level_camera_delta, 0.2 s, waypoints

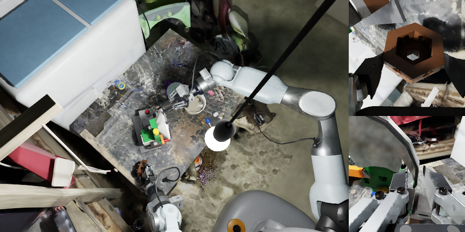R -57 854 322, -85 26 -46, -47 0 88, 18. L -144 1012 93, -42 65 63, -20 61 -77, 68. Camera 1099, 0 94 33, 100 0 0

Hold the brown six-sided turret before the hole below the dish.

R500500500500500500501 L508509491497504502459
